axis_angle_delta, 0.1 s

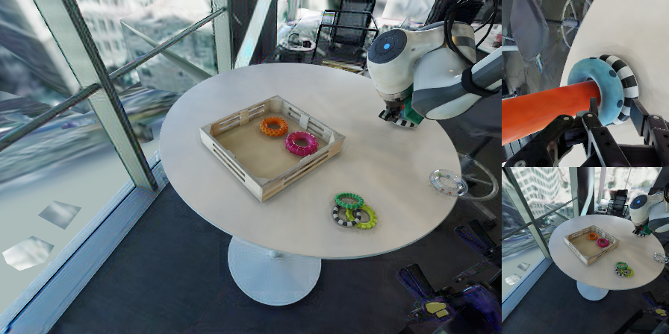R 625 -198 65, 8 -73 -68, -7 68 -73, 40. Camera 290 524 479, 60 -34 -73, -48 -88 1

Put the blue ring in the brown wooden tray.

position: 0.6 -1.0 -1.6; rotation: 0.24 -0.23 0.94 0.5
